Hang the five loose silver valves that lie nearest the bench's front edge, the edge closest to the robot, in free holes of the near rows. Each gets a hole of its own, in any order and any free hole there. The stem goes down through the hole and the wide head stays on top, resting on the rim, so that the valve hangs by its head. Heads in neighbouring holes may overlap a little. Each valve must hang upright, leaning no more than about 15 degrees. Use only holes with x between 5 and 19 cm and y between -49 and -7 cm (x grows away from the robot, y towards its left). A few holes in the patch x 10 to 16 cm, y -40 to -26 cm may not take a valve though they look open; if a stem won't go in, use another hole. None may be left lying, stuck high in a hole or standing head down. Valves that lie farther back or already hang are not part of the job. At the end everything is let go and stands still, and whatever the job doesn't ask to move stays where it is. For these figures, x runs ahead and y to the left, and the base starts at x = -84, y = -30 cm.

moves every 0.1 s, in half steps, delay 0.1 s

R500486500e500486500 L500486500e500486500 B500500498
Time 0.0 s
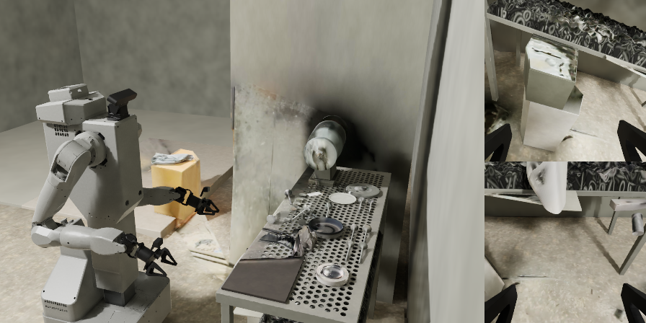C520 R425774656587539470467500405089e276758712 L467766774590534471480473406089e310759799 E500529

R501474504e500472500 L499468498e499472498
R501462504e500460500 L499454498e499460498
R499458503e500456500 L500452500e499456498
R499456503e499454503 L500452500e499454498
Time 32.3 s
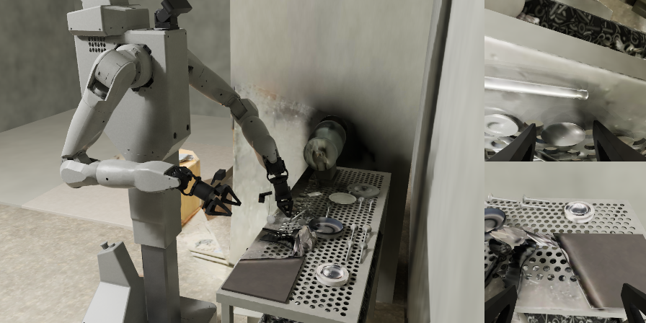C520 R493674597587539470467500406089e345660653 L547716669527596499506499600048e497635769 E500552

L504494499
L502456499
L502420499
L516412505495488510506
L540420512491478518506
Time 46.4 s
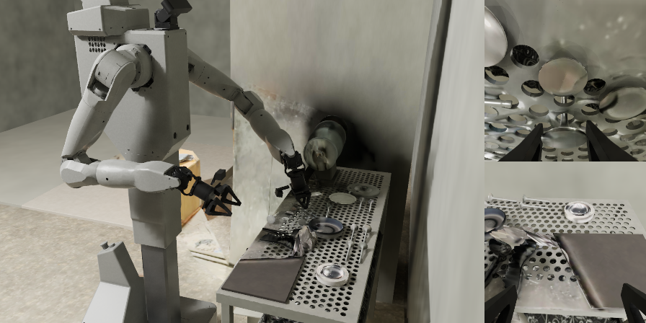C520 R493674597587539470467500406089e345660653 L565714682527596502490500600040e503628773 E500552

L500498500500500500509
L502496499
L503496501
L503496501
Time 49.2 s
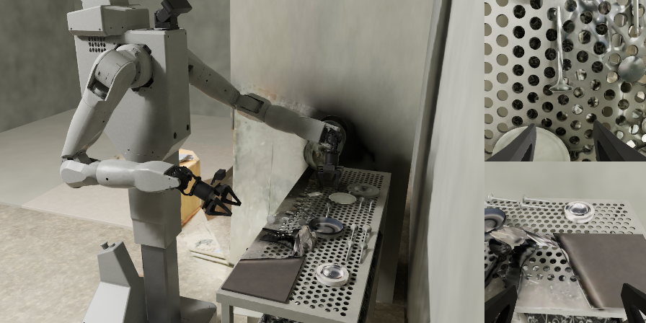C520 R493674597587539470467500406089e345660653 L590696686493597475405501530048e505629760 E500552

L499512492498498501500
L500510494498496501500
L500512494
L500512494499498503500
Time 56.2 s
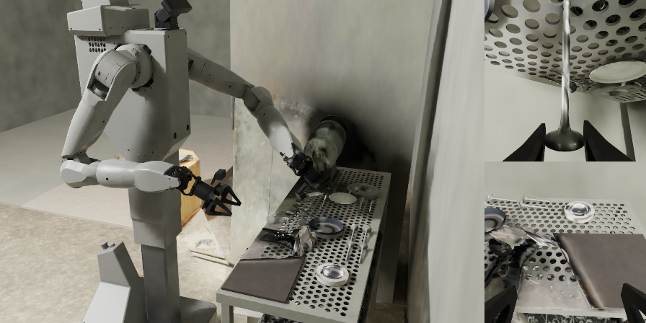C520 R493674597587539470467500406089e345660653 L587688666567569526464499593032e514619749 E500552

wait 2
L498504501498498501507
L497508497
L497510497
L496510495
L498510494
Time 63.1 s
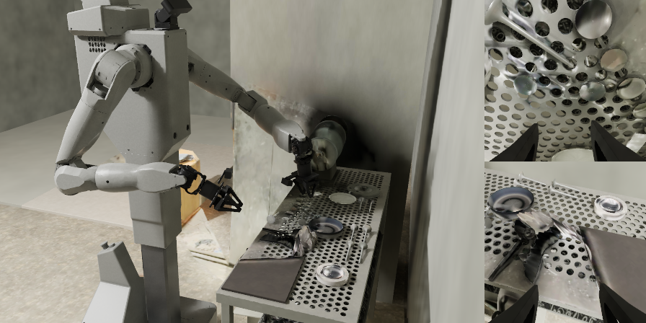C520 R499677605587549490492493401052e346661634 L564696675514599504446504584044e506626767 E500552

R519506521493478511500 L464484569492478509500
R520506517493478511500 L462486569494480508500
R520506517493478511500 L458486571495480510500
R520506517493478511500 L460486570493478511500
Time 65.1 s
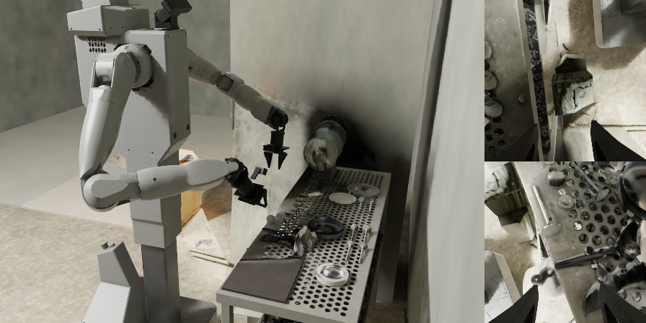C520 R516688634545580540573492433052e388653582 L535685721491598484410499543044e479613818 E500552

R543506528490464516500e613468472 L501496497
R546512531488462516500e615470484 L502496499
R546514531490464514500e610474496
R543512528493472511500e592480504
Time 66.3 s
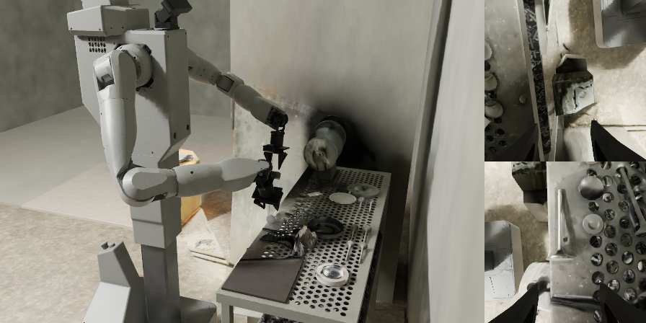C520 R526699645519588544591500459052e415649581 L535685721491598484410499544044e479614818 E500552

R504506505
R501502504
hold
hold
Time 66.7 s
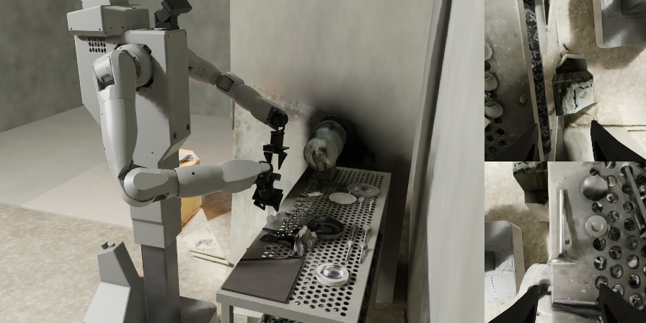C520 R527699646519588544591500459052e416649583 L535685721491598484410499544044e479614818 E500552

hold
R499524509498498501500
R495548518498496501500
R495554525
R497548524
R502542520
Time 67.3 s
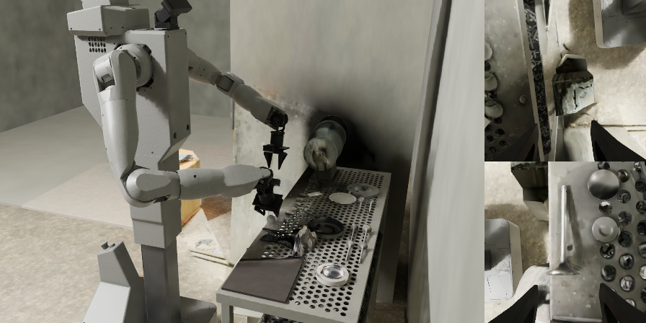C520 R527709649519588543592500461052e416651586 L535685721491598484410499544044e479614818 E500552

R506536519
R505524515
R502516512
R501506504
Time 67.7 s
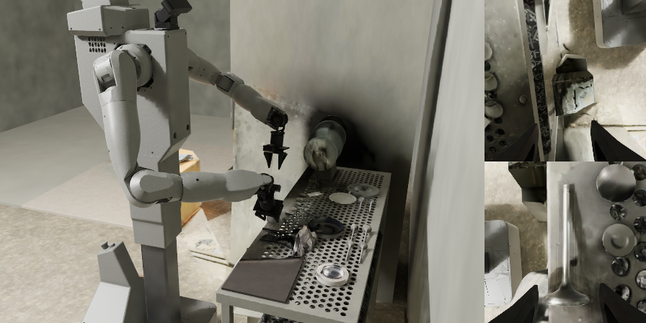C520 R528714652519588544592500461052e417653589 L535685721491598484410499544044e479614818 E500552

hold
R498500501498500501460
R498500501498500501460
R500498500500500500461
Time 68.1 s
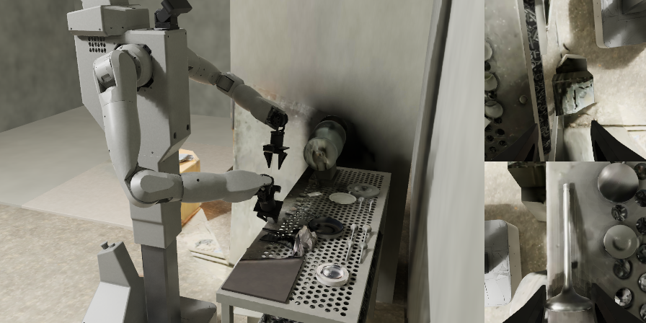C520 R528715652519588543592500461037e418653590 L535685721491598484410499544044e479614818 E500552

R500496500500500500464
R500498500500500500464
R500498500500500500464
R500458500494496500490
R499420498487492500490
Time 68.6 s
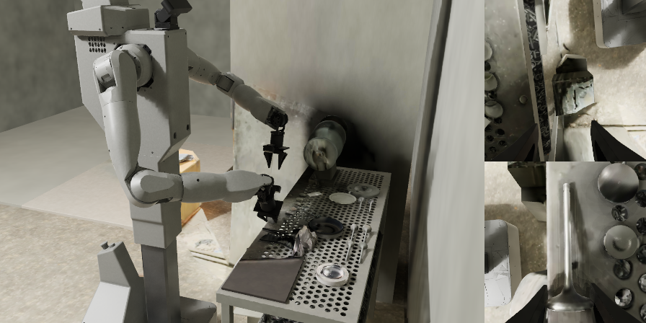C520 R527714652518589542592500461036e419652588 L535685721491598484410499544044e479614818 E500552

R503396497482486497490
R522388484479486494490e543458463
R527408474473484494490e553454468
R525432481471480495490
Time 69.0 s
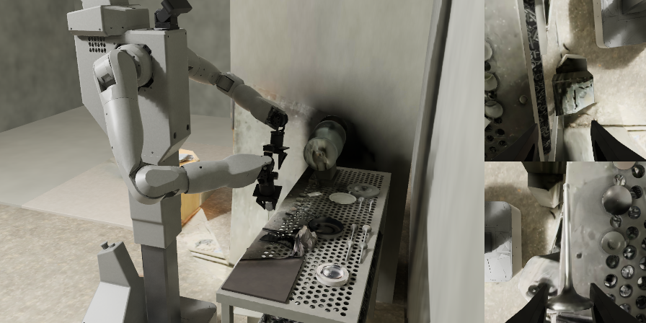C520 R527699652513594532596496471036e424647584 L535685721491598484410499544044e479614818 E500552

R522452482470478497490
R526456477471480495490
R529460474471480495490
R527464474469480495490
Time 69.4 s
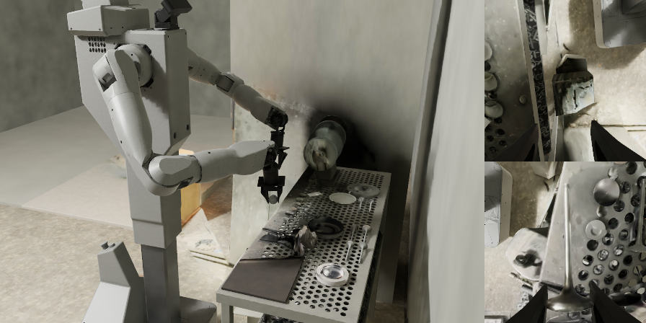C520 R530692649511599511599490489036e436638579 L535685721491598484410499544044e479614818 E500552

R530466476469480495490e546464500
R529470478472480497490e541468504
R525478486472478497490
R520484485470478499490
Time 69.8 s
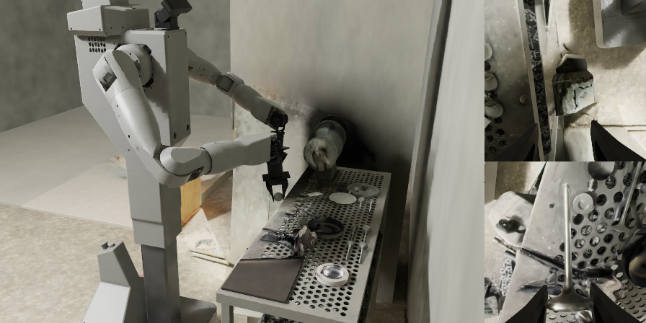C520 R533689644512599491599489507036e445631578 L535685721491598484410499544044e479614818 E500552

R530476482472480497490
R532474481472480497490
R531474479472478497490
R530476482472478497490
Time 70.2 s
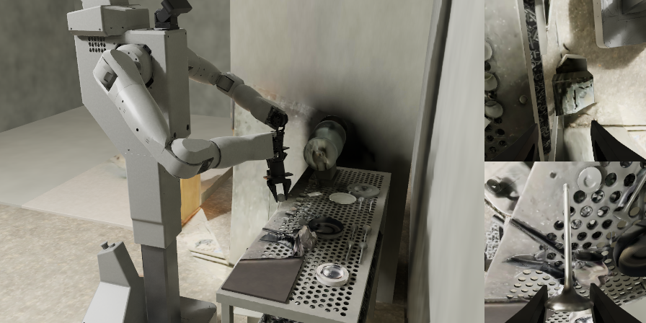C520 R537687641515596475597491522036e451625579 L535685721491598484410499544044e479614818 E500552

R524482484470480497490e545448502
R522484484470480497490e546446504
R530480482469480495490
R533480485471478495490
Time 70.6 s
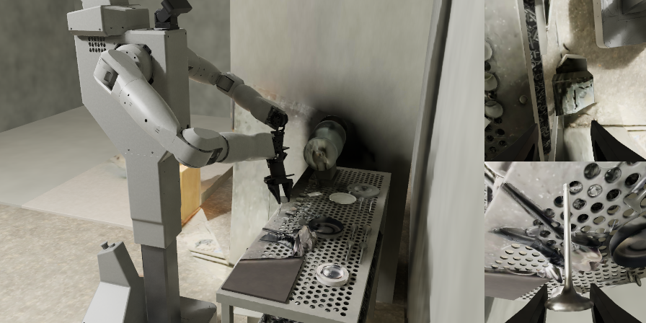C520 R539688637520588457593497538036e459618580 L535685721491598484410499544044e479614818 E500552

R520494496482486497490
R506506504494494500490
R501512504
R499512503496500501490
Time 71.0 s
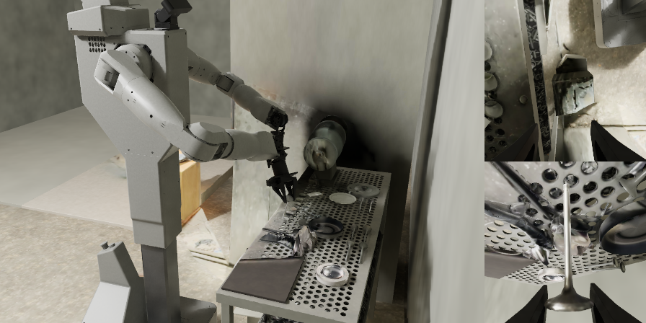C520 R543686636526583450589499545036e462615582 L535685721491598484410499544044e479614818 E500552

R499514503e493518511
R498512507497498499490e491520511
R494514506
R497506503
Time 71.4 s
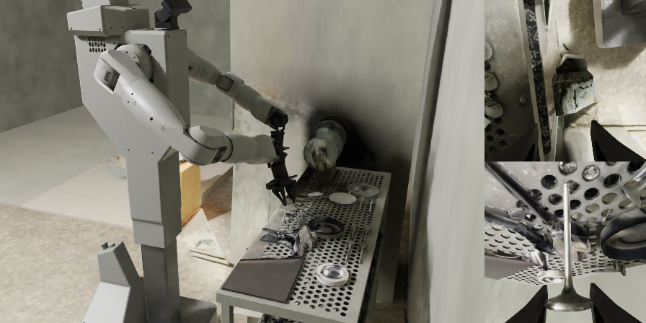C520 R542690636526582448589500546036e461618584 L535685721491598484410499544044e479614818 E500552

R503496501
R504494501
R505492503
R504492501
R503494501
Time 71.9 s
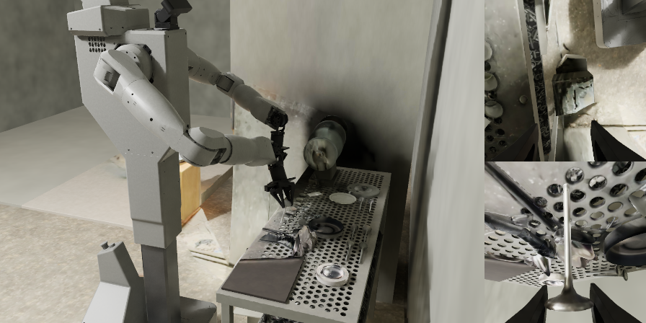C520 R542691637526582448589501546036e461619584 L535685721491598484410499544044e479614818 E500552

R502496499
R500496500
R500496500
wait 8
R502502499500500500506
R504508501
R505510503
R501512504
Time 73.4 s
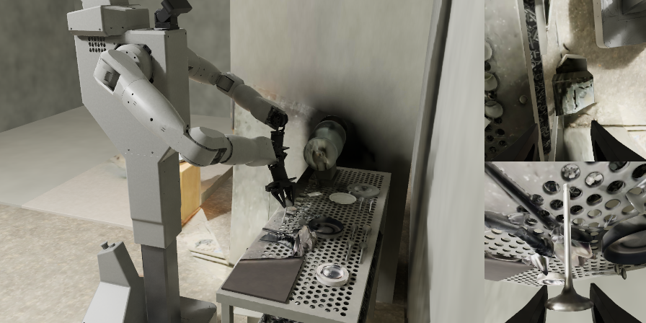C520 R543691636526581448589500546036e461619584 L535685721491598484410499544044e479614818 E500552

R498514507
R496516506e490518509
R495516504e489520510
R492520507
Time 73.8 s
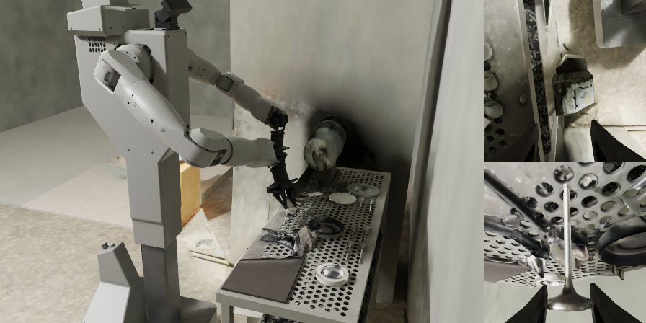C520 R544693637527581448589499546036e461621586 L535685721491598484410499544044e479614818 E500552

R491518505
R492514507
R494514508503500501500
R494516508
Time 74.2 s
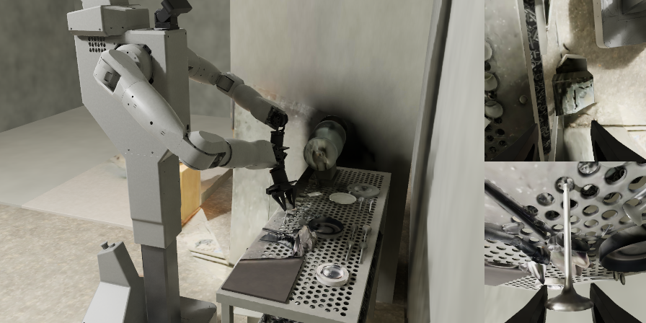C520 R544695638527581449589500546036e460623587 L535685721491598484410499544044e479614818 E500552

R490518509506500506500
R489516510509500508500
R490516509511500507500e486514502
R489516512513500506500e485514501
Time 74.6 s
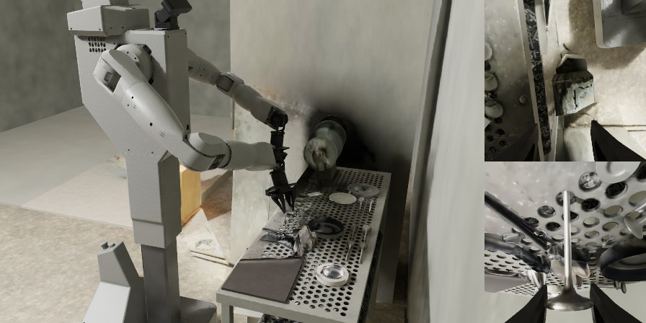C520 R543698638524584452589501546036e459625587 L535685721491598484410499544044e479614818 E500552

R486520515513500506500
R487514513508500506500
R487514513509500508500
R485516513511500509500
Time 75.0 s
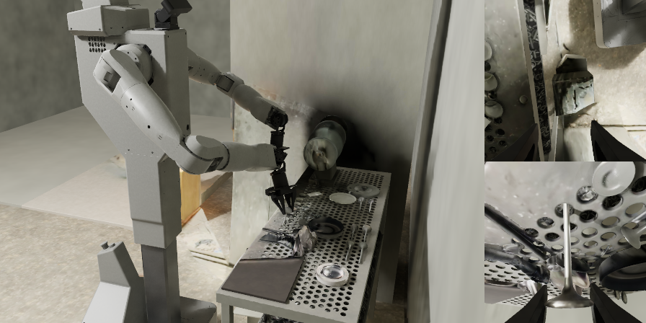C520 R543700640522587457589500546036e457626587 L535685721491598484410499544044e479614818 E500552

R484518516513500508500
R483520514513500508500
R482520514513500508500
R485516511509500508500e499494496
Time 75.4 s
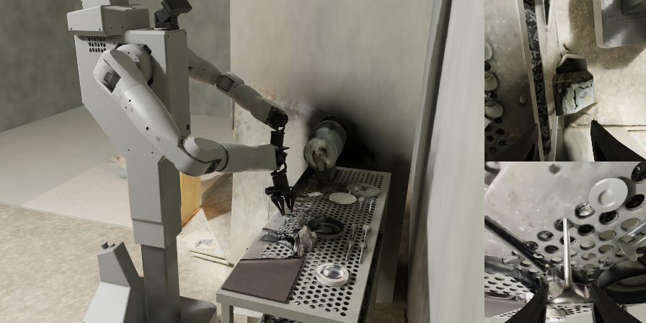C520 R542702642519592464589500546036e456628587 L535685721491598484410499544044e479614818 E500552

R484516509509500508500e501492496
R487514511509502508500
R486514509511502507500
R485516511511500507500
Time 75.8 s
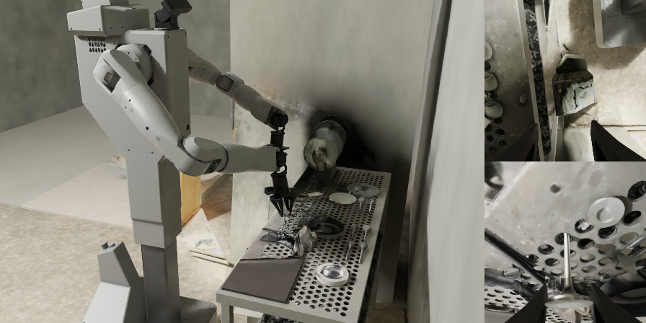C520 R541704643516594469589500546036e456628587 L535685721491598484410499544044e479614818 E500552

R483520514511500509500
R484516509509500508500
R488516508506500504500
R489518506
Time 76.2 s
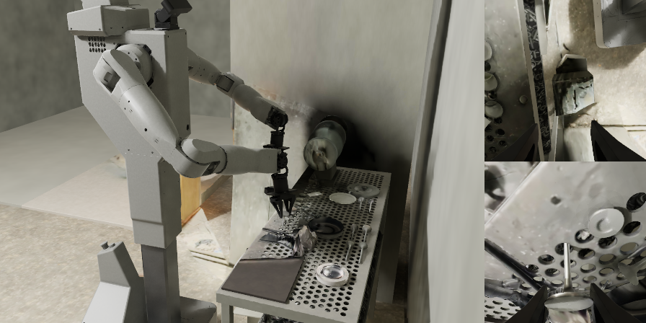C520 R540706644514596474589499546036e455629587 L535685721491598484410499544044e479614818 E500552

R487522506504500505500
R488520508504500505500
R490520508
R490514508
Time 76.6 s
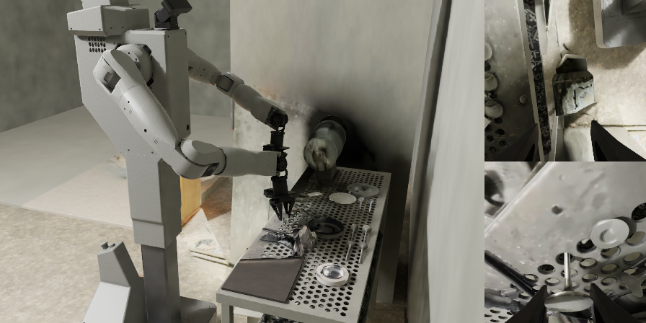C520 R540709645513596476589499546036e454630588 L535685721491598484410499544044e479614818 E500552

R489516506
R491516505
R491520505
R492520502
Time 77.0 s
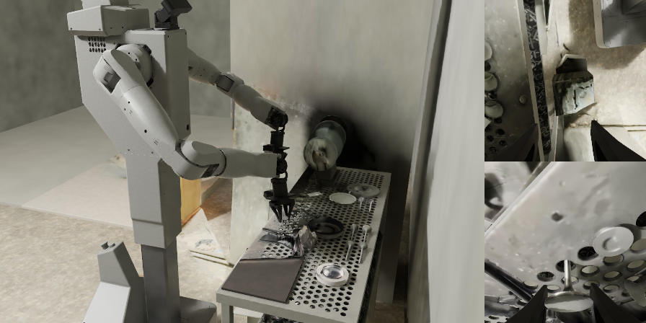C520 R540712645513596476589500546036e454631588 L535685721491598484410499544044e479614818 E500552

R492520502
R495514504
R495506504
R496502506
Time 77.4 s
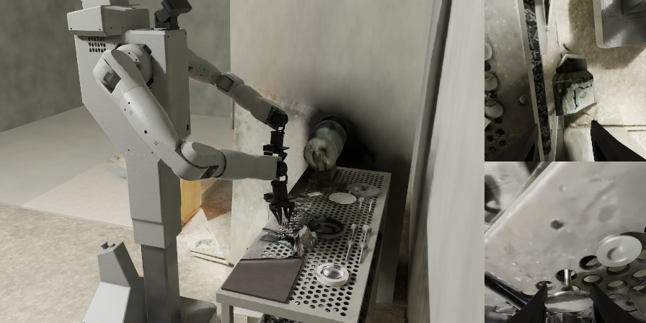C520 R540714645513596476589500546036e454632589 L535685721491598484410499544044e479614818 E500552

R495502504
R495502504
R495502504
R495500504
R497500503
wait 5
R497498499501500502514
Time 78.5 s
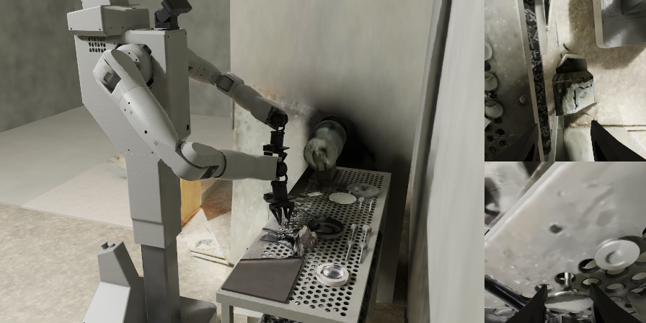C520 R539714645513596477589499546036e454632589 L535685721491598484410499544044e479614818 E500552

R498498501501500502513
R500498500500500500509
R503496497
R503496497
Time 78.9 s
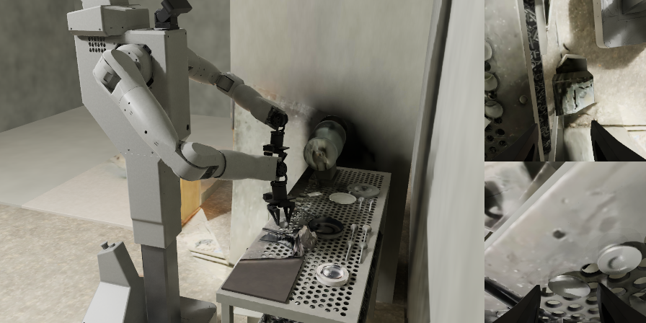C520 R539714646511597477589500546048e454632590 L535685721491598484410499544044e479614818 E500552

R503496497
R503458497
R503418497502502499500
R514412498513512500491
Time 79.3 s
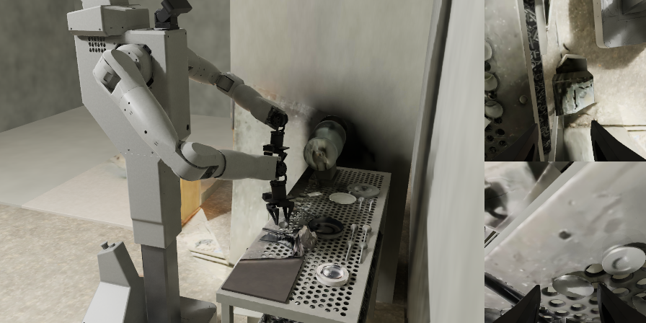C520 R537712646510597477589502546048e454632589 L535685721491598484410499544044e479614818 E500552

R536418488523522499491
R534450483525528500495
R523474486525528505500
R516490491525526507500
